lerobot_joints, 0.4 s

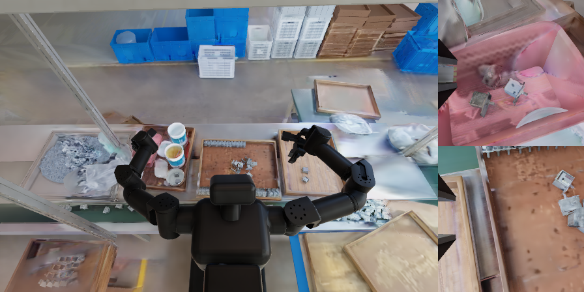R joints -89 -73 93 -102 -21 40 78, 423 -371 218, -11 24 -96, 96 -23 -16, 39. L joints -60 53 -61 -66 1 66 -40, 538 585 126, 26 39 -88, -46 -76 -47, 21. Camera -198 20 1274, 56 3 -83, 1 -100 -2
{"right_j1.pos": -89.2, "right_j2.pos": -73.3, "right_j3.pos": 93.4, "right_j4.pos": -102.0, "right_j5.pos": -20.9, "right_j6.pos": 40.3, "right_j7.pos": 77.7, "right_grip.pos": 37, "left_j1.pos": -59.9, "left_j2.pos": 53.0, "left_j3.pos": -61.2, "left_j4.pos": -65.7, "left_j5.pos": 1.5, "left_j6.pos": 65.6, "left_j7.pos": -39.9, "left_grip.pos": 20}

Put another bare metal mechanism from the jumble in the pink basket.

{"right_j1.pos": -89.2, "right_j2.pos": -73.3, "right_j3.pos": 93.4, "right_j4.pos": -102.0, "right_j5.pos": -20.9, "right_j6.pos": 40.3, "right_j7.pos": 77.7, "right_grip.pos": 36, "left_j1.pos": -58.6, "left_j2.pos": 49.3, "left_j3.pos": -60.3, "left_j4.pos": -59.3, "left_j5.pos": 1.8, "left_j6.pos": 64.4, "left_j7.pos": -36.9, "left_grip.pos": 9}
